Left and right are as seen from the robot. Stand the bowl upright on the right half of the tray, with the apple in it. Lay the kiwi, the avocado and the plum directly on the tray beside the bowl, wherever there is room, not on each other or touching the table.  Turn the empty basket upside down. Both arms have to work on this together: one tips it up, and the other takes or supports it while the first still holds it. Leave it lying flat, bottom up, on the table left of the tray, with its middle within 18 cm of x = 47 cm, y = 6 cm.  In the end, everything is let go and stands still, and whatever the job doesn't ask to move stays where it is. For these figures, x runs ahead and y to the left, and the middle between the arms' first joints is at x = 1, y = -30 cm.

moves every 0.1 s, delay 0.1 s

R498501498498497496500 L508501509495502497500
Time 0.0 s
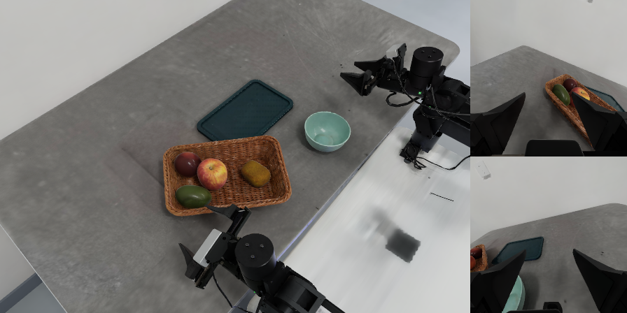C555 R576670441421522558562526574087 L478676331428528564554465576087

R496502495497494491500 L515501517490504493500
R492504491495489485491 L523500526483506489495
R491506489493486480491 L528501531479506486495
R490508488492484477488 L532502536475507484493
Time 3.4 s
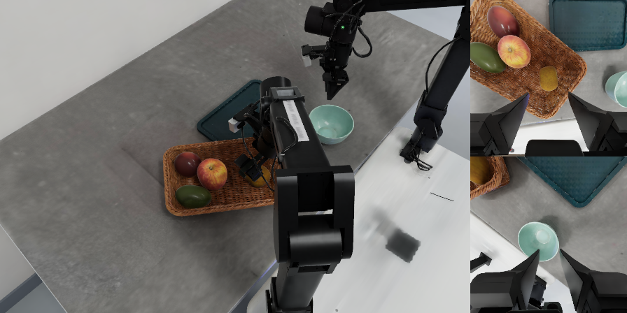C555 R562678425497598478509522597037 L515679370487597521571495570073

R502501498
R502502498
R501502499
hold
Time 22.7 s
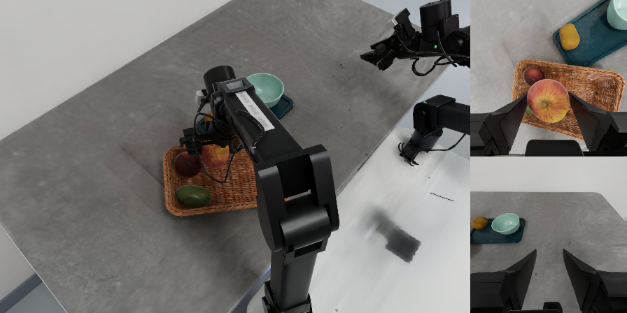C555 R588663449442558557569499572048 L486675376473593525593518531073

R500497502 L498501499
R500497501 L498501499
R500497501 L498501499
R500497501 L498501499
R500497501 L498501499
R501497502
R501497502
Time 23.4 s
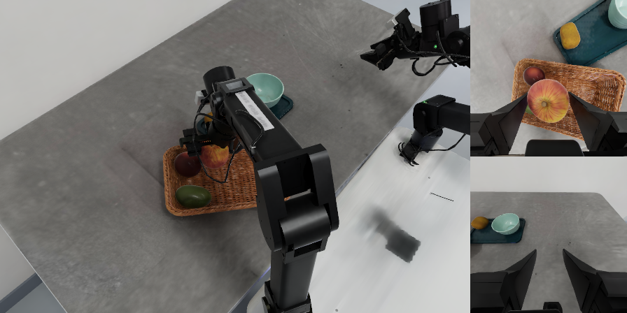C555 R588662450442558557569499572048 L486675376473593524593519531073

R500497501
R500497501
R500497501
R501497501
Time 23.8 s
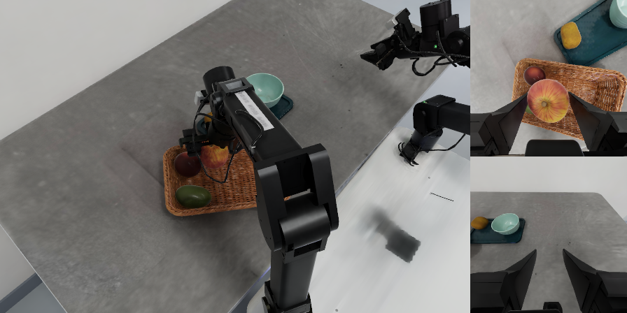C555 R588662450442558557569499572048 L486675376473593524593519532073

R501497501
R500497501
R500497501
R500497501
R501497501
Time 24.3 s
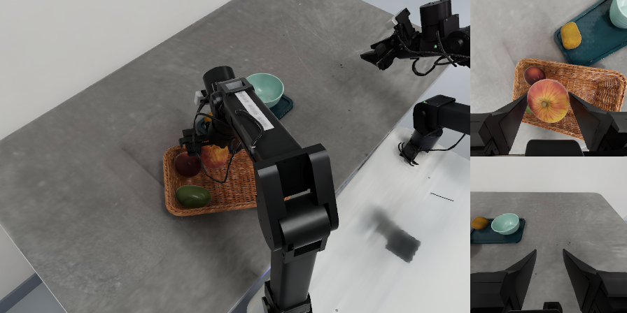C555 R588662450442558557569499572048 L486675376473593524593519532073

R501497501
R500498501
R500498501
R500497501
R500497501
R500497501 L508500515502502499490
R500497501 L515501530504504499490
R500498501 L523501547507506498490
R500498501 L526501555509507497490
R501498501 L528501559509508496490
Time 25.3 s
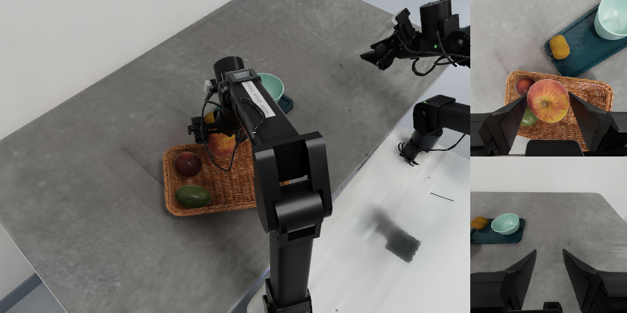C555 R588662450442558557569499572048 L492676391476592532595516527073

R501498501 L529501559509508496490
R501498501 L530501558509508496490
R500498501 L530501559509508496490
L530501559509508496490
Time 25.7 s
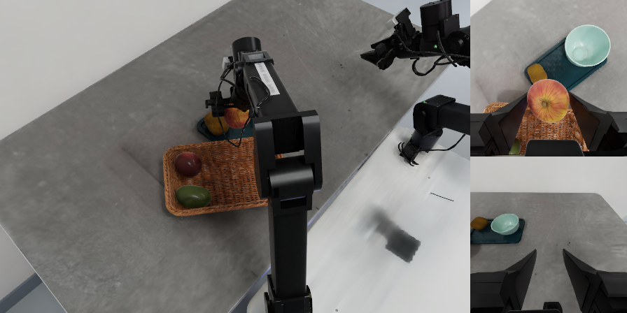C555 R588662450442558557570499572048 L503676414483589543598510518073

L529502558509507496490
R500498501 L528503554508507496490
L527504551507507496490
L523511543504507496490
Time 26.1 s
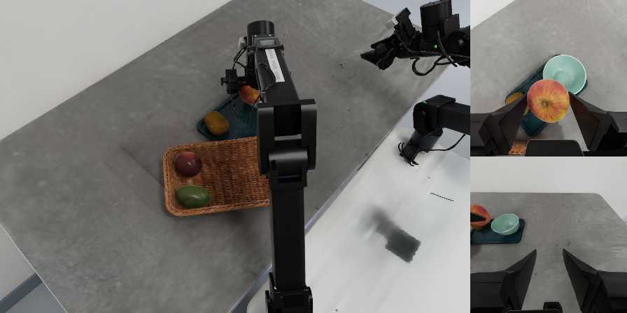C555 R588662450442558557570499572048 L513678437491584554599504510073

L520519534501506497490
L515527522498504498490
L511530514496503498490
L508527507496503498490
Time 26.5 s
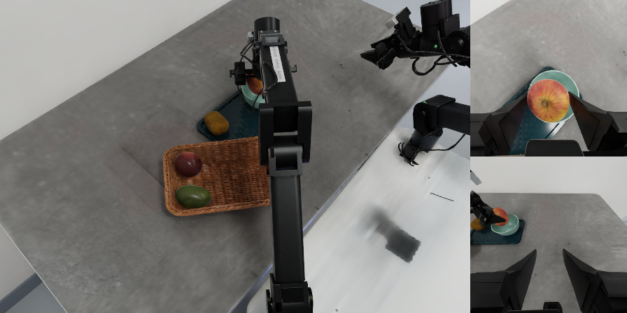C555 R588662450442558557570499572048 L518686446494585553600502507073

L505523504496502499490
L504516502497502499490
L504513501
L504508501499502499514
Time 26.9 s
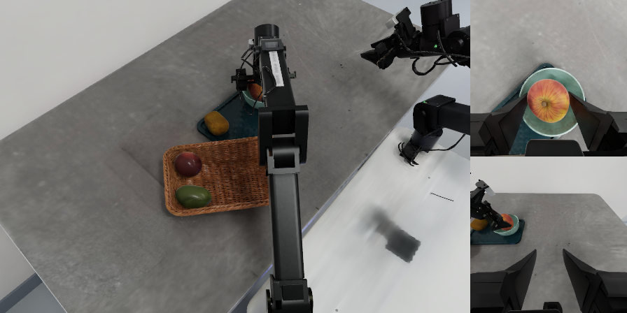C555 R588662450442558557570499572048 L518692446495587549600502506073

L504504502500502499511
L504502501500502499509
L503504500
L503504500
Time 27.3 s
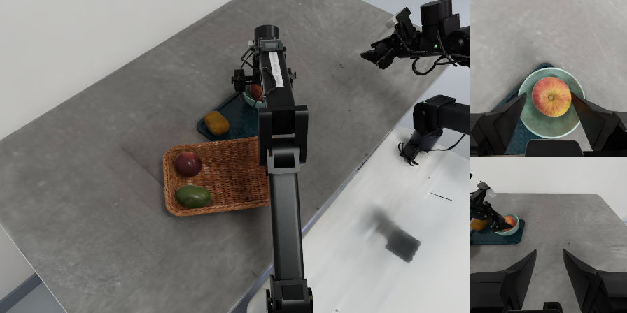C555 R588662450442558558570499572048 L518692446496587550600501506082

L503504500
L503505499
L503506499
L503505499
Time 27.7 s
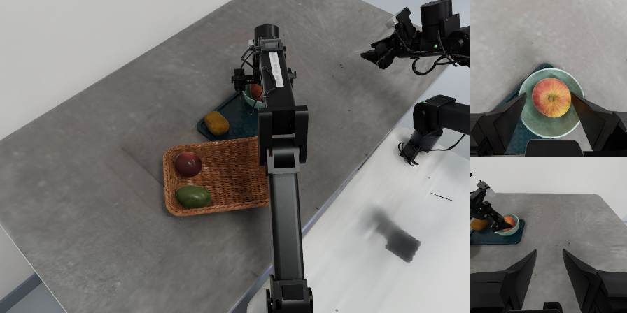C555 R588662450442558558570499572048 L518692446496587550600501506082

L503504500
L503504500
L503504500
L503506499
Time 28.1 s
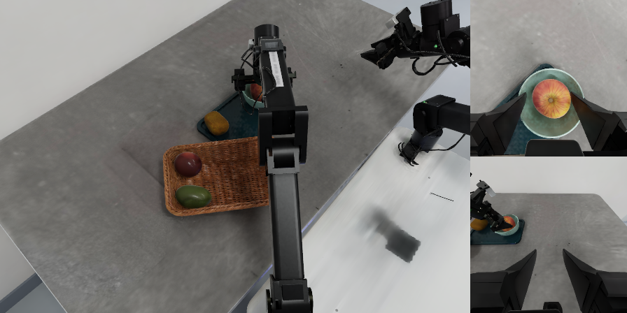C555 R588662450442558558570499572048 L518692447496586550600501506082

L503506499
L503506499
L503505499
L503505499
L503505500
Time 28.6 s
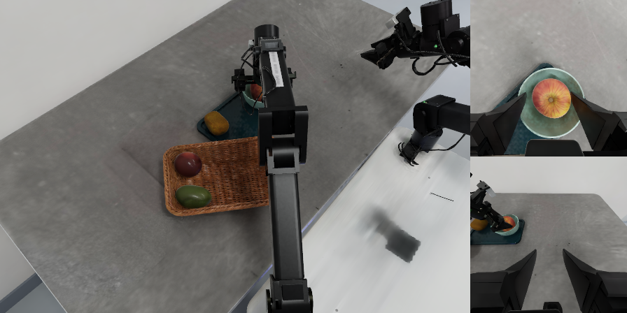C555 R588662450442558558570499572048 L518692446496587550600501506082

L503504500
L503504500
L503504500
L502503500
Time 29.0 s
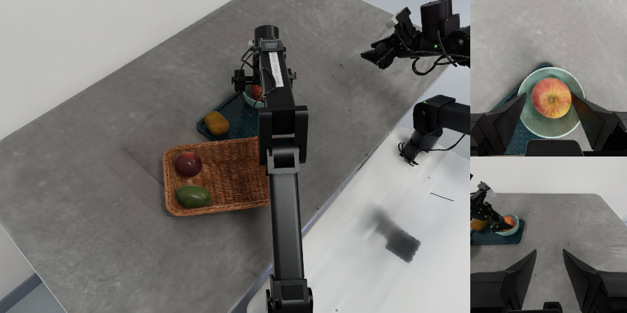C555 R588662450442558558570499572048 L518692446496587550600501506082

L503504500
L503504500
L502504500
L503505499
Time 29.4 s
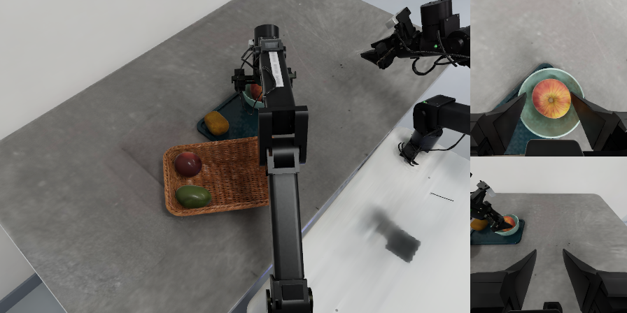C555 R588662450442558558570499572048 L518692447496587550600501506082

L503505499
L503505500
L503504500
L503504500
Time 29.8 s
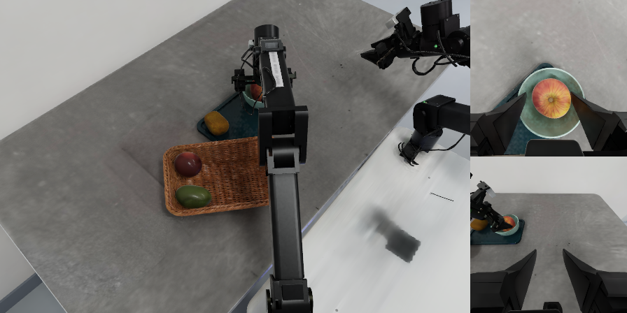C555 R588662450442558558570499572048 L518692446496587550600501506082

L503505500
L503504500
L503505499
L503505499
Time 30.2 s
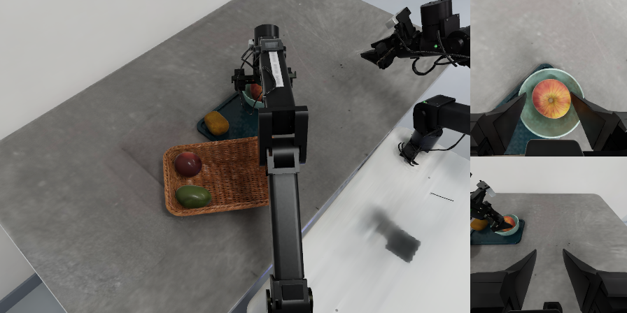C555 R588662450442558558570499572048 L518692446496587550600501506082

L503505499
L503505500
L502504500
L503503500
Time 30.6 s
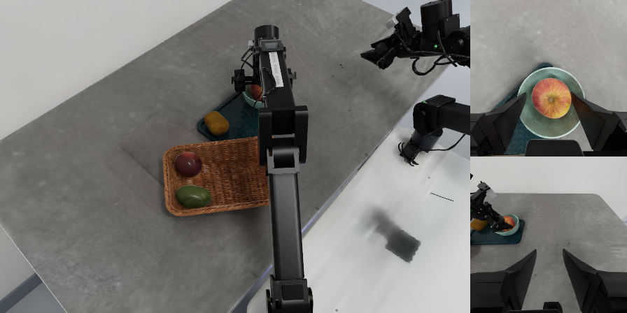C555 R588662450442558558570499572048 L518692446496587550600501506082

L502505499
L503504499
L503503500
L503502501
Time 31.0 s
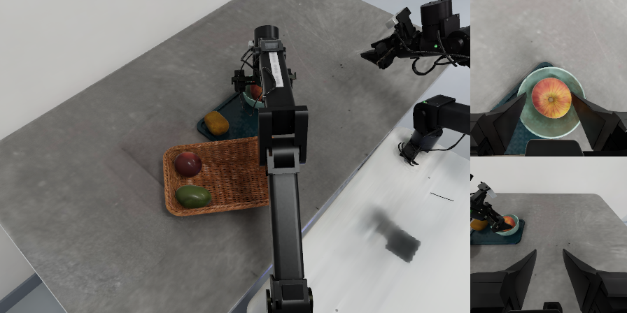C555 R588662450442558558570499572048 L518692446496587550600501506082

L503502501
L503504500
L503507498
L503497493
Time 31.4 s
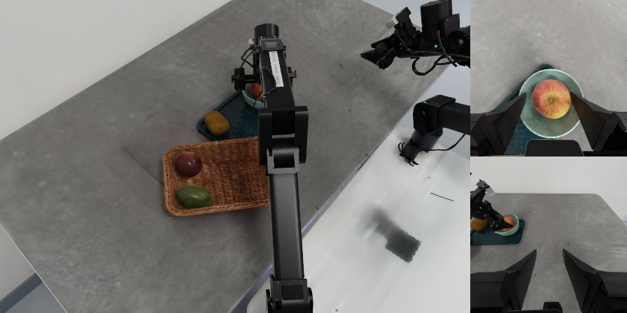C555 R588662450442558558570499572048 L518692446496587550600501506082

L503485488
L499469478501502501500
L496464470500503502500
L484473461499505505500
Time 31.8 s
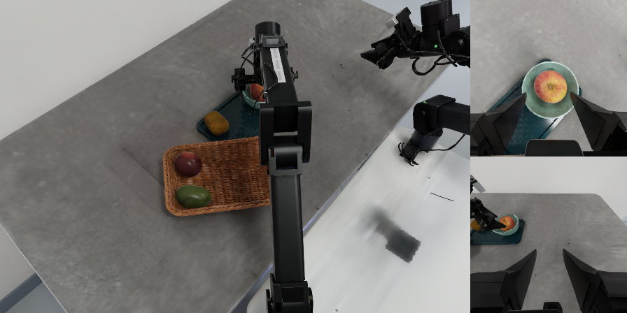C555 R588662450442558558570499572048 L517682436496587548600503504082

L474484454498507508500
L467495451497509510500
L465497453497510511500
L466498453498511511500
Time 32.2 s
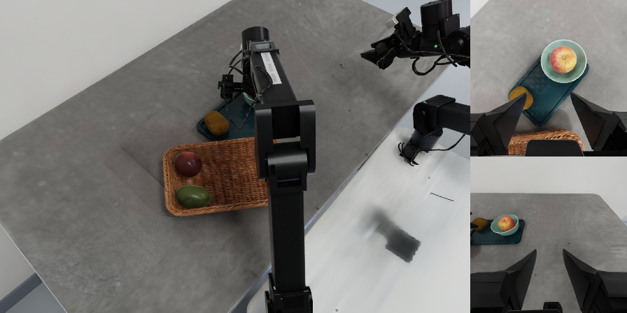C555 R588662450442558558570499572048 L506679418490589545599513496082

L467499452498511511500
L466498453498511511496
L467498453497511511500
L467499453497512511500
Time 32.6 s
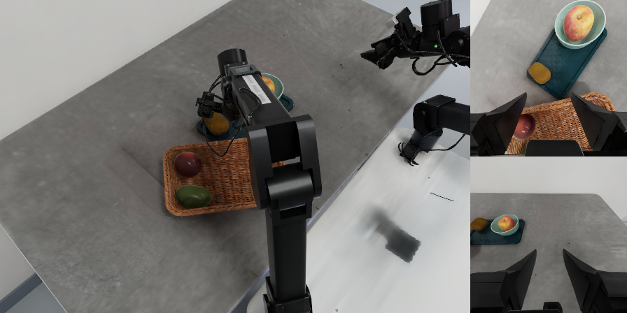C555 R588662450442558558570499572048 L492679399484589542596525484079

L467499452497512511500
L468499454497511511500
L471498457497511510500
L478499466498510508500
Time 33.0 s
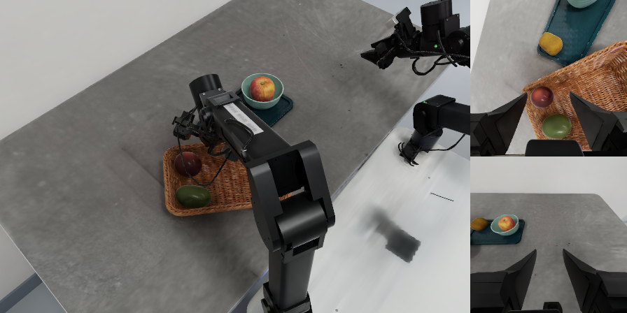C555 R588662450442558558570499572048 L478678379476588540589537473079

L483500474498509505500
L494500488500507502500
L501500497501504500500
L505500502501503499500
